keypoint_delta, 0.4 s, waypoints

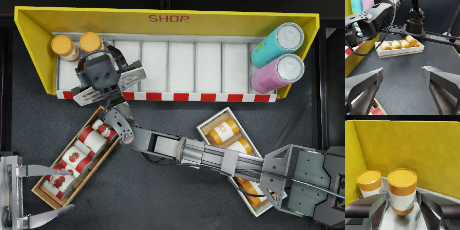R -153 566 172, -40 26 88, 91 2 41, 41. L -187 515 -117, 96 26 8, 12 -15 -98, 53. Camera 708, 3 100 5, 100 -3 0

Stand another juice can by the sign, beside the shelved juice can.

R499500500512500506490500495 L500500500500500500500500500
